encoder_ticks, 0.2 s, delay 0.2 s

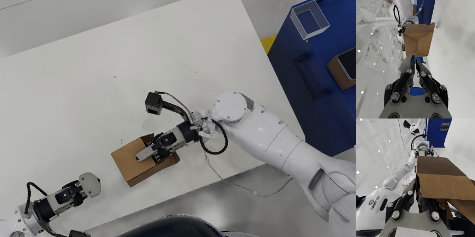R joints -48 -59 44 -70 45 -16 71, 384 -25 223, -7 100 4, 0 4 -100, 2. L joints 50 -43 -34 -78 129 23 56, 379 94 197, 10 -99 -6, -2 6 -100, 0. Camera 203 -40 1126, 25 -11 -96, -42 -91 0
1498,1379,2553,1256,2556,1864,2850,2,2616,1561,1657,1158,3517,2315,2687,0

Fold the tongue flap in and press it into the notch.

1535,1405,2527,1225,2472,1906,2826,0,2642,1548,1662,1170,3459,2268,2680,41
